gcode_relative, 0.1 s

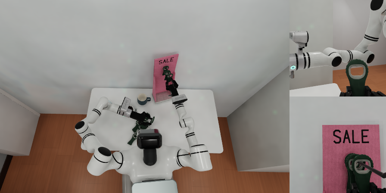R 549 -170 369, 97 22 4, 22 -98 1, 30. L 253 -15 349, -33 -92 -20, -94 33 3, 29. Camera -107 21 1411, 46 0 -89, -3 -100 -1

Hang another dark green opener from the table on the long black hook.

T1 G91 G1 X2.4 Y0.5 Z0.1 A0.0 B0.0 C0.0 S0.0
T2 G91 G1 X-1.9 Y-19.7 Z11.9 A-2.9 B1.0 C-0.4 S0.0
